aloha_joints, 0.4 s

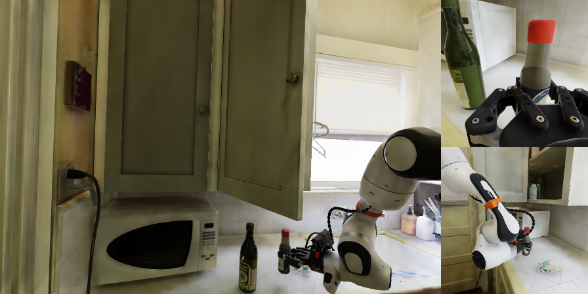R joints -24 27 -4 -126 132 115 21, 663 -185 113, 96 25 -14, 25 -97 0, 48. Camera 89 516 529, 84 -55 0, -54 -84 5
[-0.419, 0.474, -0.070, -2.197, 2.297, 2.013, 0.375, 0.55]

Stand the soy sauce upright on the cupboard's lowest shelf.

[-0.384, 0.332, -0.061, -2.138, 2.131, 2.099, 0.570, 0.08]
